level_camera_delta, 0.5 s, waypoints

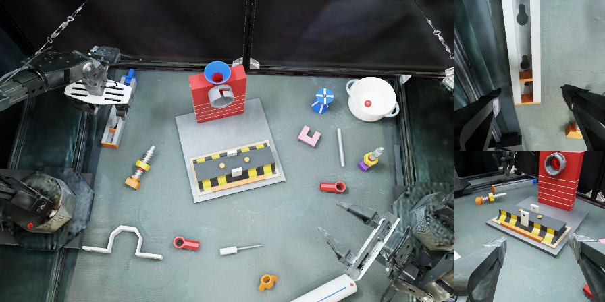R 216 781 149, -77 6 64, 64 -3 77, 60. L -298 864 427, 1 100 1, 99 -1 -16, 59. Camera 943, 0 93 36, 100 0 0

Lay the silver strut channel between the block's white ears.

R500500500500500500500 L495559501499501502501
